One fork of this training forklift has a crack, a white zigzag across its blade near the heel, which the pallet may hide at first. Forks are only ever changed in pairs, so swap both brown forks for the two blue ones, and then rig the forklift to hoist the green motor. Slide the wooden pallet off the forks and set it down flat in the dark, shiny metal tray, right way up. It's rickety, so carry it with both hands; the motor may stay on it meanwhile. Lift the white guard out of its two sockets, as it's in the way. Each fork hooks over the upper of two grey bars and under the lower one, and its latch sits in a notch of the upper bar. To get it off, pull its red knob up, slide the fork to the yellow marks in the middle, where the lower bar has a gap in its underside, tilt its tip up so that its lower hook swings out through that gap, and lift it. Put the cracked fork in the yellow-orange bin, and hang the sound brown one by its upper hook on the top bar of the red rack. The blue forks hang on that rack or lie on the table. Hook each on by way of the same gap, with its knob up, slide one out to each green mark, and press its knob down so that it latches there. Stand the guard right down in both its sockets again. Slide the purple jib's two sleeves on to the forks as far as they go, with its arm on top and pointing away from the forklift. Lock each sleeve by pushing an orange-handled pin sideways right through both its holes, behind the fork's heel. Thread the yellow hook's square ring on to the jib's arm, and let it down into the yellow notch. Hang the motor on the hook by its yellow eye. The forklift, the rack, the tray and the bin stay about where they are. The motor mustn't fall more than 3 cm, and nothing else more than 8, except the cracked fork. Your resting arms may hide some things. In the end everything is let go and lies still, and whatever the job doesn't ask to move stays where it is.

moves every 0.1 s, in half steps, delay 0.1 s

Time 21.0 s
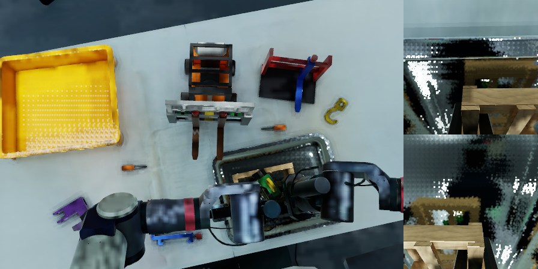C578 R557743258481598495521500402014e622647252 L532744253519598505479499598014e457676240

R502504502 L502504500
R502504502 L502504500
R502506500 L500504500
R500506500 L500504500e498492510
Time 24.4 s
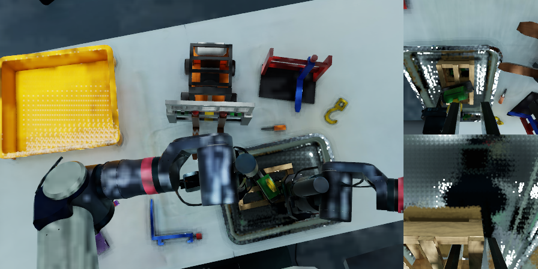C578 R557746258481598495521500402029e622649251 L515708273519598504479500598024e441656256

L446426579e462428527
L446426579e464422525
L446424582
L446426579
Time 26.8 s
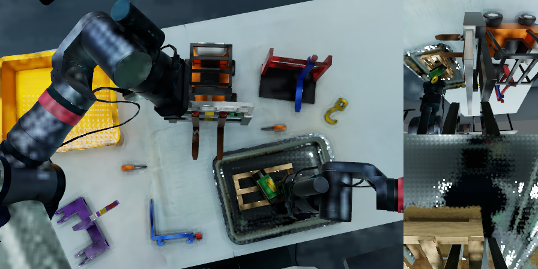C578 R557746258481598495521500402029e622649251 L489675309542591499502500600024e425633260

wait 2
L513522499e506512499
L537558498500500498500e516532499
L542568495e518538500
L522538494e511522498
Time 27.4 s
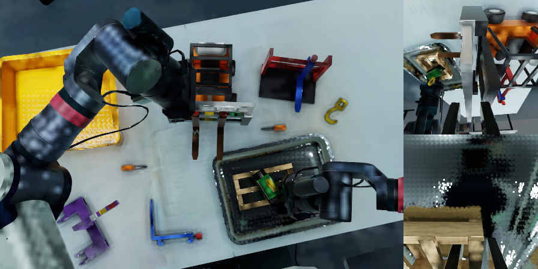C578 R557746258481598495521500402029e622649251 L494682309543590500502499600024e427636260

L504508501
hold
hold
hold
L500500500500500498477
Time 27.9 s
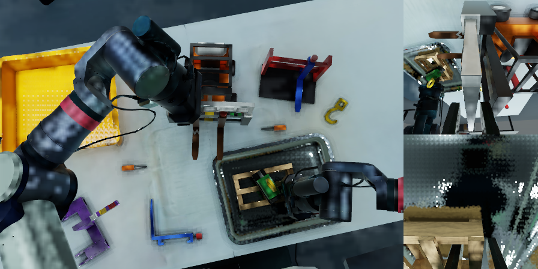C578 R557746258481598495521500402029e622649251 L495685309543590499502500600024e428638260

L500500500500500498477
L500502500500500500491
L500502500500500500492
L500500500500500500492
L500500500500500500492
L500488500
L500474500
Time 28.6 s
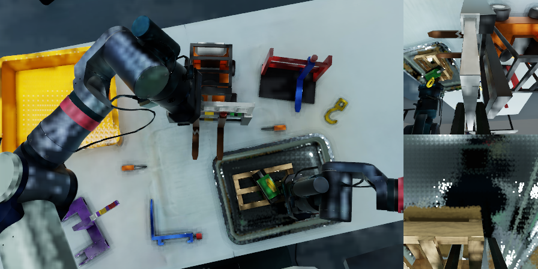C578 R557746258481598495521500402029e622649251 L495684309543590499502500600010e428638260

L500462500
L500462500
L500462500
L498460500
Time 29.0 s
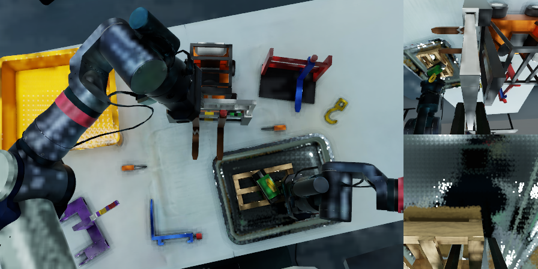C578 R557746258481598495521500402029e622649251 L495678309543590499502500600010e428635261

L494464499
L493472496
L483470484
L473462472
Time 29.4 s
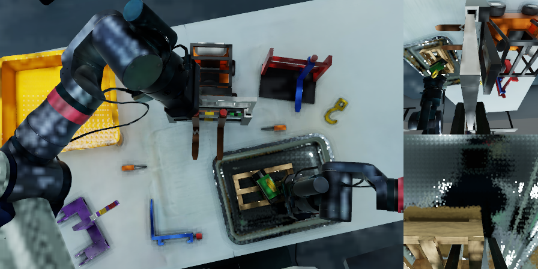C578 R557746258481598495521500402029e622649251 L494671307543590499503500600010e427632261

L459454463
L452450455
L469468473e463474480
L491492494e485484493
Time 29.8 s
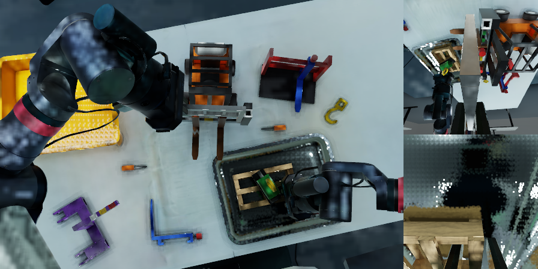C578 R557746258481598495521500402029e622649251 L487662299544590499502500600010e419629257

hold
hold
hold
L490500500e493498494
L462508496497498503492e479496485
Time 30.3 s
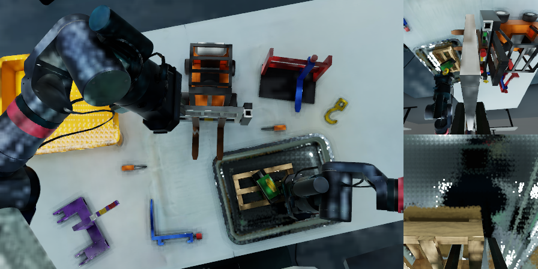C578 R557746258481598495521500402029e622649251 L486662300543590499502500600010e417627255

L427522488494494509492e460492469
L394530479491492512492e445486453
L368534468489490514492e434482437
L350534454486488516492e430474424
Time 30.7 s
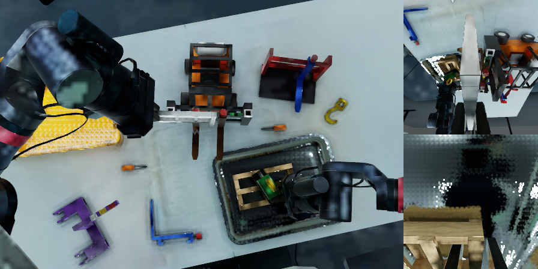C578 R557746258481598495521500402029e622649251 L470666297538592497499504600010e409624248

L344530436483488515492e432466414
L345522422481486514492e440460407
L349516411481486514492e451454404
L363506405481486512492e461450404
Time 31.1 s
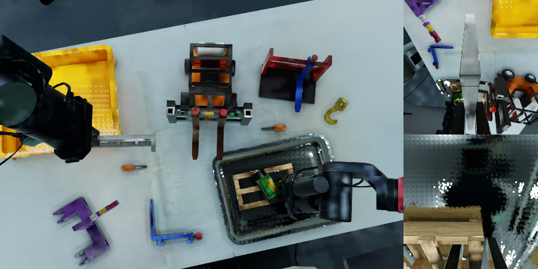C578 R557746258481598495521500402029e622649251 L438671283529595488490515598010e396617231

L382498403483486513492e474448411
L403492408483488511492e484450421
L423490420486488507492e493456435
L445490439491490506492e498466451
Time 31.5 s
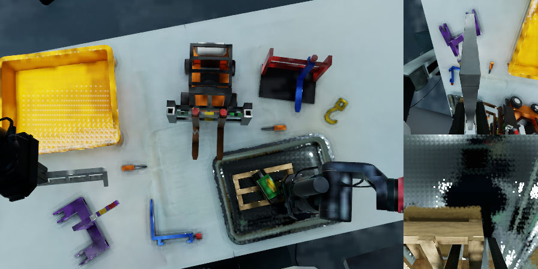C578 R557746258481598495521500402029e622649251 L415670264523595479480525595010e391607214

L469492463493494503492e500480471
L489498483e500492490
L497500495
hold
